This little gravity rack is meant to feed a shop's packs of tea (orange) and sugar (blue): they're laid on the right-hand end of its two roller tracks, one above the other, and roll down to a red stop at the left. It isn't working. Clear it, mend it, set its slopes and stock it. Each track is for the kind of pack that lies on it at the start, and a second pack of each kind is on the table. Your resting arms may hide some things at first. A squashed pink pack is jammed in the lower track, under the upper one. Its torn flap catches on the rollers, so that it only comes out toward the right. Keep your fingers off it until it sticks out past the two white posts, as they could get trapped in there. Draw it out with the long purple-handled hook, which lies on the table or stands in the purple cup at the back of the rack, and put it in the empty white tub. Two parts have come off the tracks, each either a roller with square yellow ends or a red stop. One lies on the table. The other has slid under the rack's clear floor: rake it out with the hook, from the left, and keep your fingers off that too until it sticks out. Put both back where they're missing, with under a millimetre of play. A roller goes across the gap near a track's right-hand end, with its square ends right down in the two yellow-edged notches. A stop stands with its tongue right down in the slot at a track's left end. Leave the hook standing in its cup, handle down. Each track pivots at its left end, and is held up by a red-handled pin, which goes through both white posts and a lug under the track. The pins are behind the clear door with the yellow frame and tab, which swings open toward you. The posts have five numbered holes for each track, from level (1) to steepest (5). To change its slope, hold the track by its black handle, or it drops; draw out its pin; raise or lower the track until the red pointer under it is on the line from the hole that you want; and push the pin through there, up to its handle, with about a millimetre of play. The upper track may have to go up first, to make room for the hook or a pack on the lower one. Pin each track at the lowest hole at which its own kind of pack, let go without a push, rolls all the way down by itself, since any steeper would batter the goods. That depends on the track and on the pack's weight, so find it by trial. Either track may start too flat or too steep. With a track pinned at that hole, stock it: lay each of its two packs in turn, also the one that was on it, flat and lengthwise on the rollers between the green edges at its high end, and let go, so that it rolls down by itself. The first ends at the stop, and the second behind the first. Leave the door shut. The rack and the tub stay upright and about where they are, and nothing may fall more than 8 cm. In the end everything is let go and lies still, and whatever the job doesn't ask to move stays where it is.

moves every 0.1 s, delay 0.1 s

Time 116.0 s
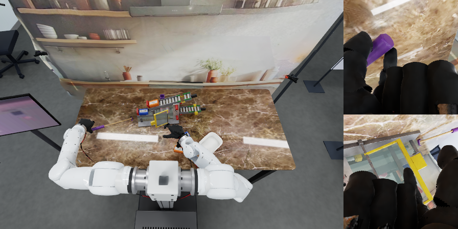C558 R495782392406534505493496400047e591751299 L355807412510600502473501596022e379724310

L493500490500498500490
L494500492
L495500494
L495499494500498500490
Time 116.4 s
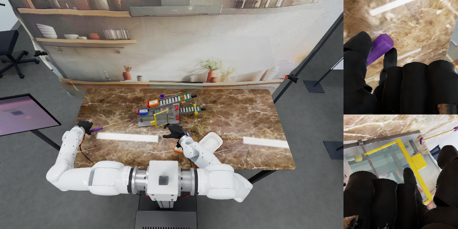C558 R495782392406534505493496400047e591751299 L353807409510600502472501596022e378723308

L495499493
L495499494
L497499497
L498499499
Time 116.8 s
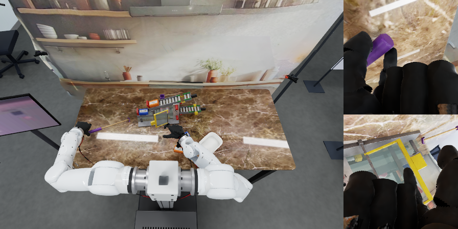C558 R495782392406534505493496400047e591750298 L352807407510600502470501595022e377721306

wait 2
R504486501501499504500 L502492501501501499490
R508471501501499508500 L506485502501504497490
R512465502502499509500 L508482504501505496490
R511465502502499509500 L514482510502499496490
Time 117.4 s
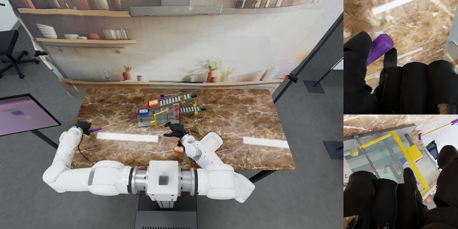C558 R498773392403525504495497400047e594749297 L354803408514599502474501597022e376720306

R512466502502499509500 L522481516502493496490
R511466502502499509500 L528482518501492496490
R511467502502499508494 L531482515502492496490
R510467501502499508494 L533483513504493495490
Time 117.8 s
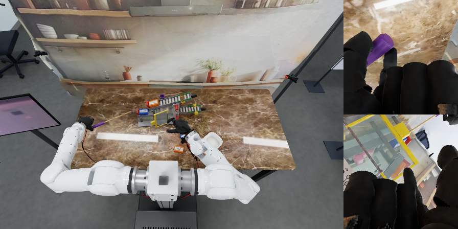C558 R502759393401512503497499400046e598746296 L363795414519598507462501593022e375718305

R511468501502499508500 L534484511503494495490
R507478501502500505500 L523490507502496496490
R507478502502500505500 L525489506503498496490
R509473501501499508500 L529488504504496495490
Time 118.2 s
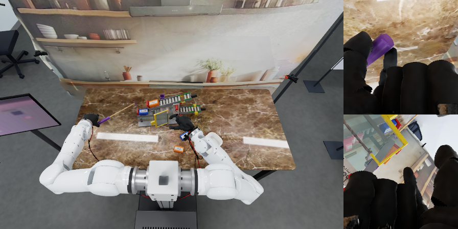C558 R505750393400504502498501400044e600744295 L373791417524596512456500590022e375718304

R511468502502499508500 L536485505504497493490
R507478501502499505500 L525490503503499495490
R507478501502499506500 L525489501503499496490
R509473501501499508500 L530488500504499494490
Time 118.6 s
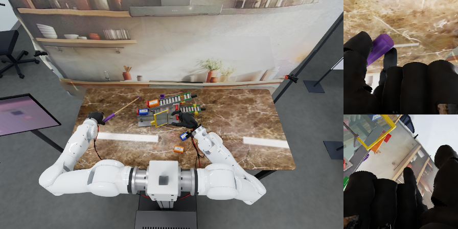C558 R508738393400492500500503400044e602742294 L385785418531593518451499587022e375718302

R511468501502499508500 L536485500505500493490
R507478501502500505500e499501497 L524490500504500496490
R503491500e497503497 L525491499504501496490
L530489498504500494490
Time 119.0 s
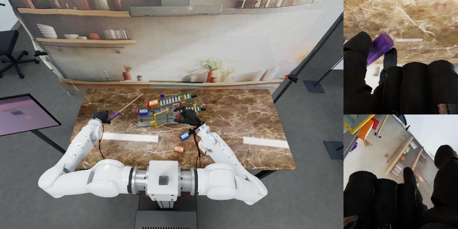C558 R511730394401485499500505400044e603741294 L396780418538590524451497587022e375718299

L536486497505501493490
L525490497504501495490
L525491496503502495490
L530488496504502493490
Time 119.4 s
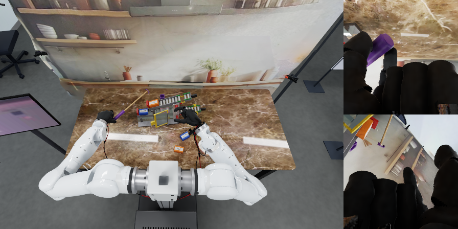C558 R511730394401485499500505400044e603742293 L407776416545585528452497588022e376720297

L535486496505503492490
L524491497504502495490
L524491496504502495490
L529488495504503494490
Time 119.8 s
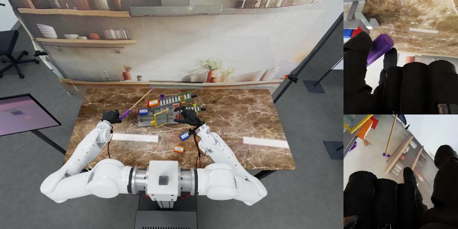C558 R511730393401485499500505400044e602742293 L418771415553579531455495589022e377722295

L535486493505504493490
L524490495504503495490
L524491495503503495490
L529487495504504494490
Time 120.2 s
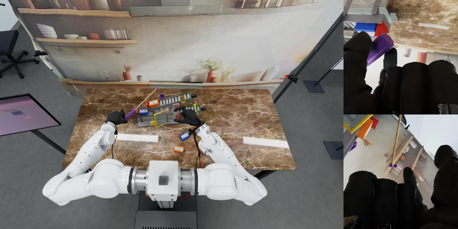C558 R511730393401485499500505400043e602742293 L429767412561572532459494591022e378725293

L535485493505505492490
L525491494503504495490
L525492494503504495490
L530488493504505494490
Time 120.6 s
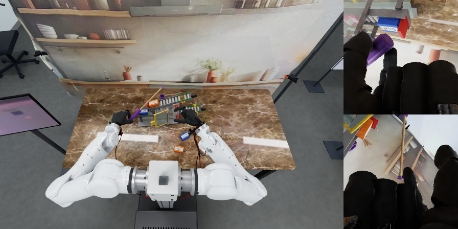C558 R511730393401485499500505400043e602742293 L440762410569565532463493593022e380728291

L535485492505506492490e505507499
L524489495504505495490
L524490495503505495490
L530487494504506493490
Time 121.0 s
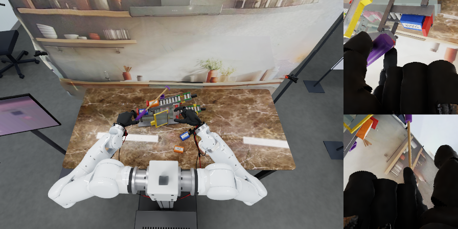C558 R511730393401485499500505400043e602742293 L451758407576558530470491595022e382731291

L535484492504507492490
L524489494503505495490
L524488495503505495490
L530487494504506494490
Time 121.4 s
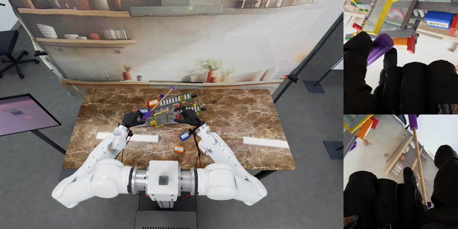C558 R511730393401485499500505400043e602742293 L461754404583549526476489597022e385734292

L535484492504508492490
L524488494503506494490
L523488495503505495490
L529486494503507494490
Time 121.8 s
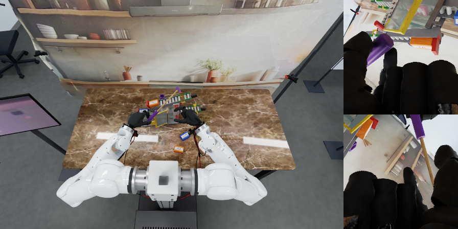C558 R511730393401485499500505400043e602742293 L472749401589541520484487598022e388738293

L533484493503508493490
L524488495502506495490
L520491496502505496490
L519491496502505496490
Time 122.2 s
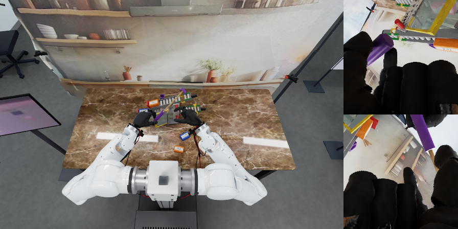C558 R511730393401485499500505400043e602742293 L483744398593533513492485599022e391742296

L517492496501505496490
L514493497501504497490
L511495498501503498490
L509496499501503498490
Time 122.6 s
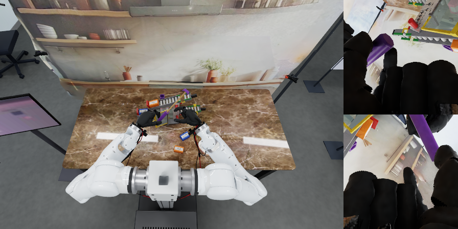C558 R511730393401485499500505400043e602742293 L488741397595529508497484599022e393744298

L508496499
L507497499500502498490
L507496498
L507497498500502498490
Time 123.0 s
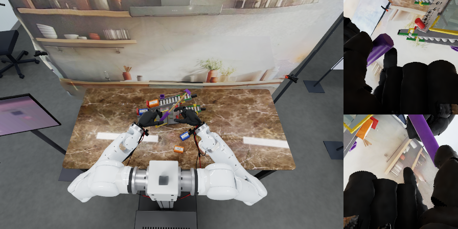C558 R511730393401485499500505400043e602742293 L491740396596527506499483599022e394745299

L506497499
L503498500
hold
hold
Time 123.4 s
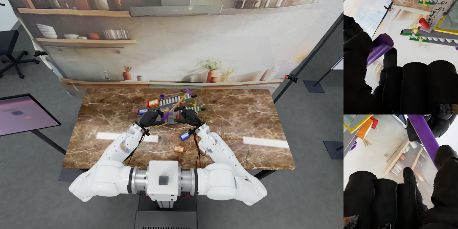C558 R511730393401485499500505400043e602742294 L492740396597526504500483599022e395746299

hold
R491499500
R482497499499499500500
R486497498
R488496498
R486497499
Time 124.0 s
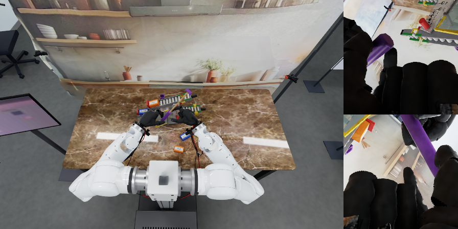C558 R506729394401485499500504400043e600744295 L492740396597526504500483599022e395746300

R485497498500498501500
R491498499
R493499500
R493499499
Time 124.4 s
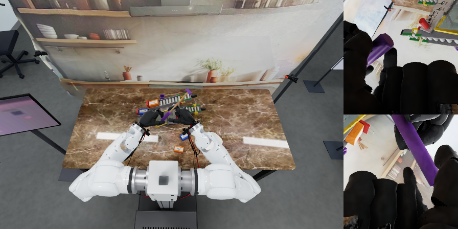C558 R502728393401484498501504400043e597746297 L492740396597526504500483599022e395746300

R492499499
R492498499
R492498499
R492498499
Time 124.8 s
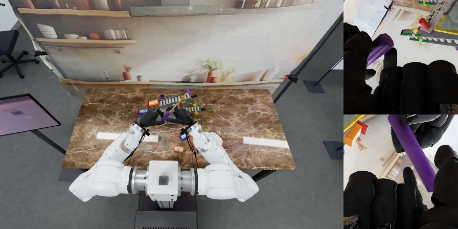C558 R499728393401484498501504400043e596747298 L492740396597526504500483599022e395746300

R495499499499499500460
R498499499499499500460
R500500500500500500486
R500500500500500500486
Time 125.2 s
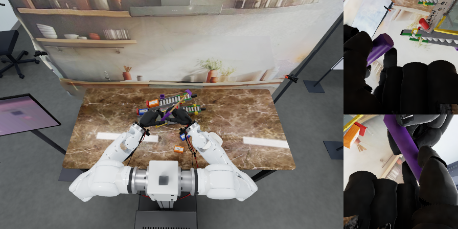C558 R498728393401484498502503400018e595748299 L492740396597526504500483599022e395746300

R500500500500500500486
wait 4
L500500500501500500526
L500500500501500500526
L499501500500500500517
hold
L499502500
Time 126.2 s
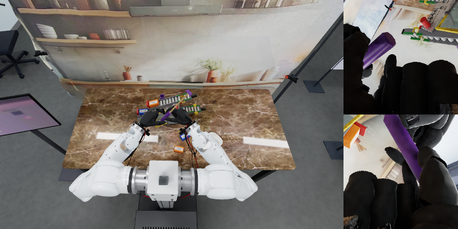C558 R498728393401484498502503400018e595748299 L493739396597525504501482598041e395745299

L499502500
L499502500
L490500499
L483497499
L481496499
L489498499
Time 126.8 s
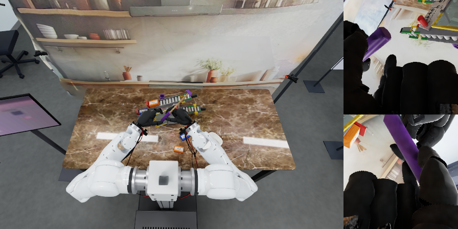C558 R498727393401485498502504400018e595748299 L487738395597525504501483599041e392743298

L492499499
L491498499
L491497499
L492498499
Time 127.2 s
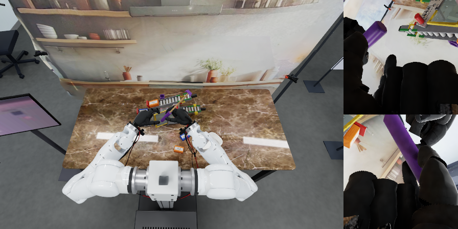C558 R498727393401484498502504400018e595748299 L484737395597525504501483599041e390741297

L493498499
L493498500
L493498499
L495499499
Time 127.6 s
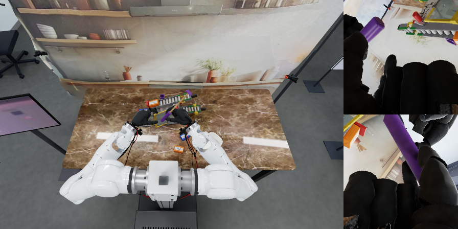C558 R498727393401484498502504400018e595748299 L481736395597525504501483599041e388739296

L498500500
hold
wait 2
R509505506502502496490 L485502500496499501500
R519510511504504492490 L470505500492498503500
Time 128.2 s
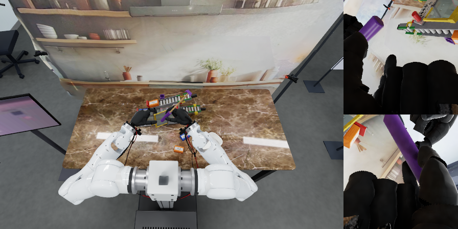C558 R499728394401486498501504400018e596747299 L479737395597525503500485599041e386736294

R525513515505505490490 L463507500491497504500
R516508510503503493490 L476505500495498503500
R516509510503504493490 L477506500495498503500
R521511513504505491490 L470507499492497502500
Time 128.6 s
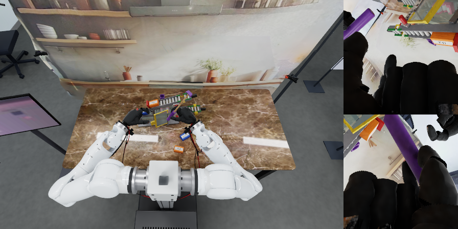C558 R506732398400498503497510400018e600743299 L467738396596529504498495600041e381729291

R526514516504506490490 L463508500491497503500
R517509510503504493490 L475507500494498503500
R517509510503503493490 L474507501494498503505
R522512513504504491490 L469508500491498503505
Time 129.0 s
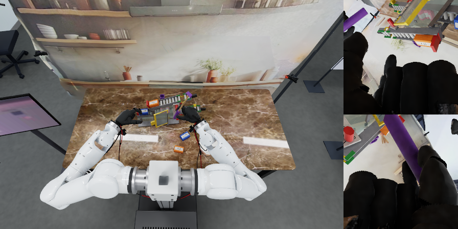C558 R515737402401510508493514401018e604740298 L456740396594533503495505600043e377722288

R526513516505505490490 L462508501491496504500
R516508510503504493490 L475505501494497502500
R517508511503504493490 L474506501494498502500
R521510513505504491490 L468507500492498503500
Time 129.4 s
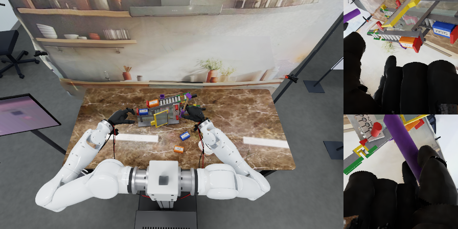C558 R523742407403522515490520403018e606737298 L444743396593537502492516598045e376719285

R526513516505505490490 L462507502491496503500
R517508510503503493490 L475505501494497502500
R516508510503504493490 L474505501494497502500
R520510513504505491490 L468507500492498502500
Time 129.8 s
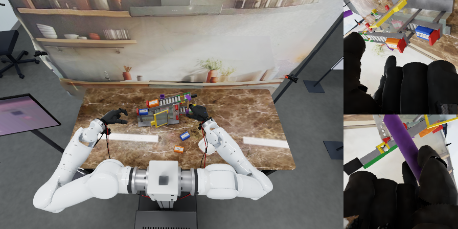C558 R531746411408532521487526404018e608735298 L433745397592540501488526596045e376717284

R525513516504505490490 L462507502491497503500
R516508510503503493490 L475504502494497502500
R515508510503503493490 L475504502494497502500
R519511512504504491490 L468507500492498503500
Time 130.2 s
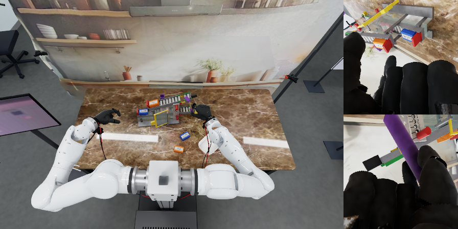C558 R538750416414542528486532406018e609734299 L421747398590543499484535592045e375715285

R524513515505505490490 L461507502491497503500
R515509510503504494490 L475504501494497502500
R517510511503504492490 L490501501
R523513515505505488490 L498501500
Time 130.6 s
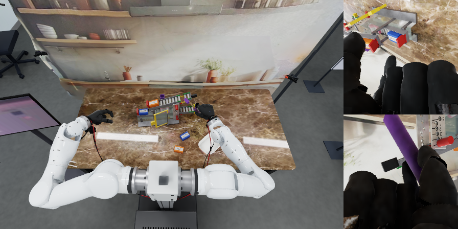C558 R546755420421551535485539409018e610733300 L411748398589546499480542589045e374713286

R522512515504505490490
R521512514504506490490
R525514517506507488490
R519512513504505491490
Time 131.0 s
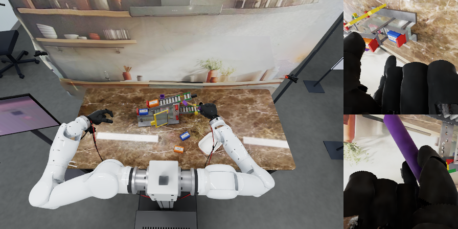C558 R557760426435561545485548413018e609733302 L411748398589546499480542589045e374713286

R519512514504505490490
R522513517506506487490
R517511512504505491490
R516511513504505491490
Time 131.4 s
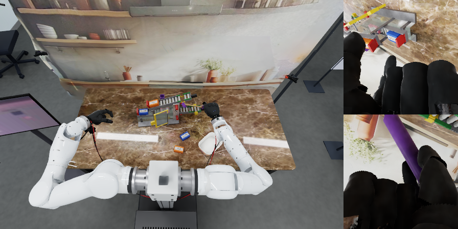C558 R565765431448567552486554417018e608734304 L411749398589546499480542589045e374713286

R521513517506507487490
R515510512503505491490
R514510512503505491490
R520512517506507486490e488510509
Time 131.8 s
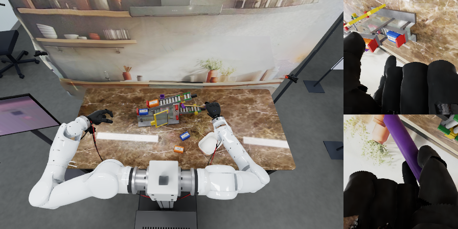C558 R573769437464571560489561421018e605736308 L411749398589546499480542589045e374713286

R523516519506508485490
R523516519506509485490
R522514519506509485490
R519514518505508485490
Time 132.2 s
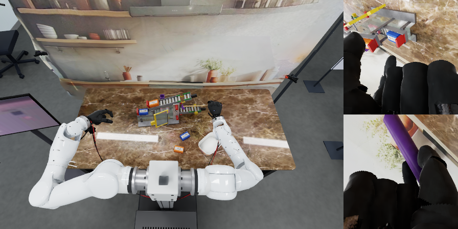C558 R583775444489572569495569428018e601740313 L411749398589546499480542589045e374713286

R512508511503505491490
R510508509503505493490
R511508511504505490490
R510509511503505491490
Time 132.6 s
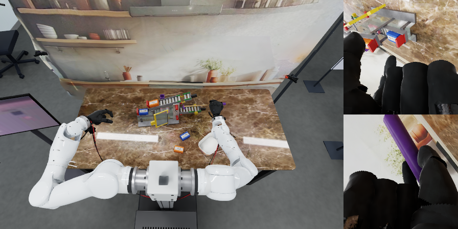C558 R588779448505569572500572431018e596742318 L411749398589546499480542589045e374713286

R506504507502503495490
R504503505502502495490
R504503506503503494490
R504504506502503495490
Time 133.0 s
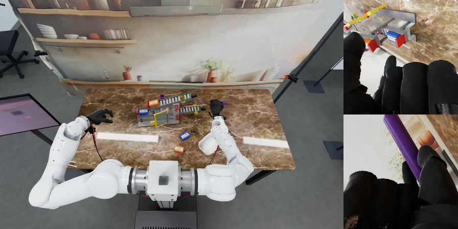C558 R592781451515566574503574433018e593742322 L411749398589546499480542589045e374713286

R503503505501502496490
R504503504502502496490
R503503505502502496490
R503504505501502496490
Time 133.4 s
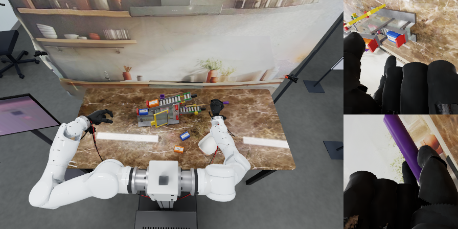C558 R594783453521564574505575434018e590743325 L411749398589546499480542589045e374713286

R501501503501501497490
hold
R498499500
R498499500
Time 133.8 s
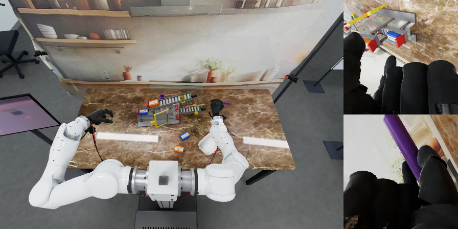C558 R594783453523563574506575434018e589743326 L411749398589546499480542589045e374713286

R498499500
R498499500
R498499500
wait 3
R486501498500499501490
R472502497500499503490
R463502495500498503490
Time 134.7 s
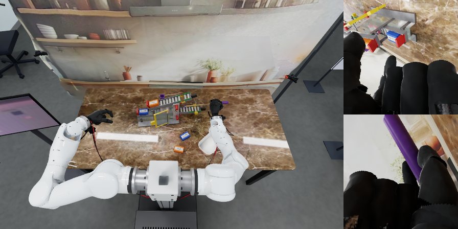C558 R591783453523563575506576435018e588744326 L411749398589546499480542589045e374713286

R463502495
R473502496
R472502496
R469502495
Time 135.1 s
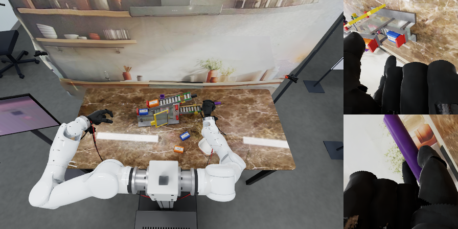C558 R577783452521563575505576435018e585746325 L411749398589546499480542589045e374713286

R471502496
R472502496
R469501495499501501490
R471501496
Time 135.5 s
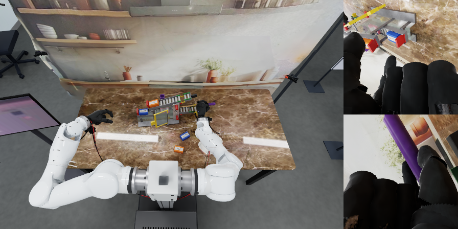C558 R565784451521563574505575434018e581747326 L411749398589546499480542589045e374713286

R473501497
R475502497
R473501497e484508498
R485500498e489506496
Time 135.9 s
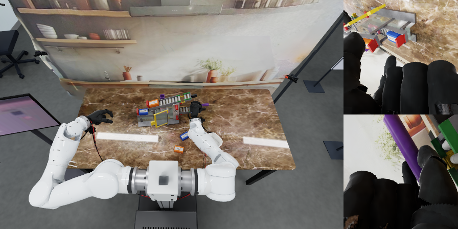C558 R553784450520563575506576435018e577749327 L411749398589546499480542589045e374713286

R491502498
R491501498
R487501498
R490501499500500501490
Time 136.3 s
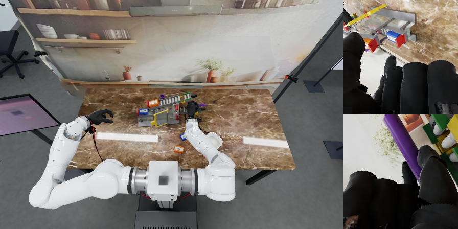C558 R549784449520564574504575434018e573751326 L411749398589546499480542589045e374713286

R492501499
R494500500
R493500500
R493500500e491504497
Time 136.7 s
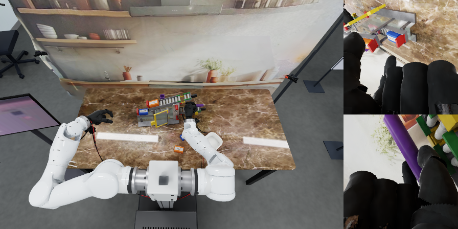C558 R545785449520564574504575434018e571751326 L411749398589546499480542589045e374713286

R494500499e492505496
R499502499
R501502500
hold
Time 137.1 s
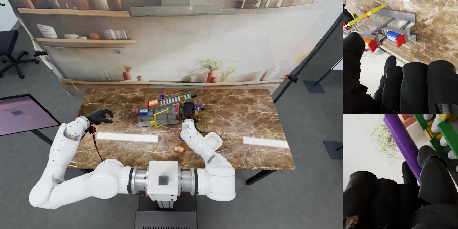C558 R544784449520564575504576435018e570752326 L411749398589546499480542589045e374713286

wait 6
R507497499501499497490
R514493499502499493490
R523495500501500494490
R526499502
